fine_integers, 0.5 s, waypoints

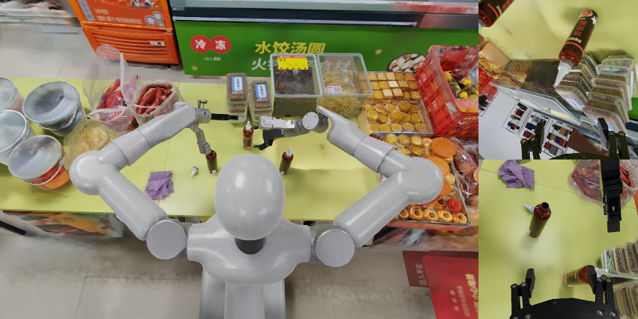R 446 -31 301, 18 75 -64, 94 7 33, 69. L 544 88 293, 47 -60 -65, 37 80 -47, 70. Camera -186 31 1258, 48 1 -88, 3 -100 1
44630,-3121,30096,-15986,-19950,-10790,6923,54398,8760,29334,2810,23961,-7889,6975

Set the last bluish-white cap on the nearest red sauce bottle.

44632,-3145,30078,-16003,-19946,-10771,7060,51532,11963,27712,-3037,24042,-11947,7034
